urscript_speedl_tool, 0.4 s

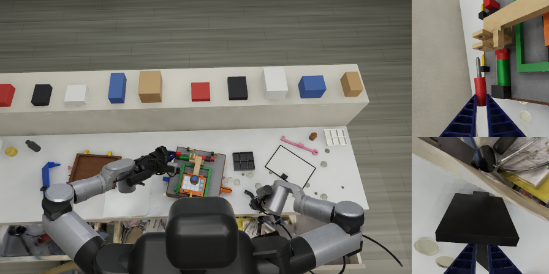R 243 1327 286, -6 99 11, -85 0 -52, 15. L -135 1206 473, 61 60 52, -11 71 -69, 14. Camera 1341, 1 91 42, 100 -1 0

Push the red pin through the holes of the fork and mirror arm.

speedl(in_tool([0.000, 0.000, 0.000, 0.00, 0.00, 0.00]), a=5) # right
rq_move(255) # right
speedl(in_tool([0.004, 0.003, 0.009, 0.00, 0.00, 0.01]), a=5) # left
rq_move(255) # left
